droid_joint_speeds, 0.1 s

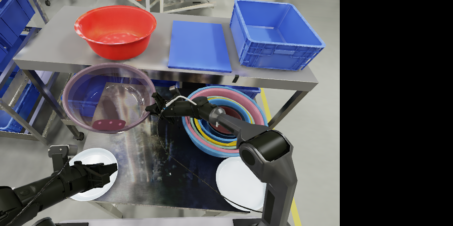R joints 26 120 -85 80 38 -12, 428 58 123, 30 83 -48, 18 44 88, 6. L joints -40 35 -35 -3 44 -37, 156 159 217, 57 -52 -64, 20 84 -50, 37. Camera -14 8 701, 60 -4 -80, -1 -100 4

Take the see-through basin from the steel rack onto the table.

[0.00, 0.00, -0.01, 0.00, 0.00, 0.00, 1.00, 0.00, 0.00, 0.00, 0.00, 0.00, 0.00, 0.55]
